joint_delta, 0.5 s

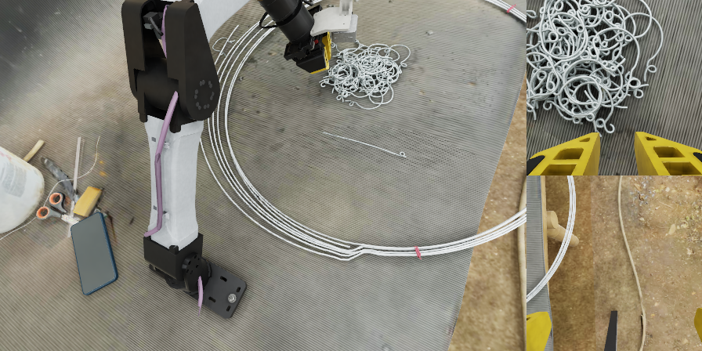R joints -13 77 96 -83 -6 -11, 276 -336 306, 46 0 -89, -1 -100 0, 94. L joints 2 133 120 -68 24 74, 491 240 90, 15 -39 -91, -96 -28 -4, 22. Camera 53 14 568, 29 40 -87, 47 -85 -24

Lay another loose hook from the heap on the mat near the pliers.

L415570611386481598501
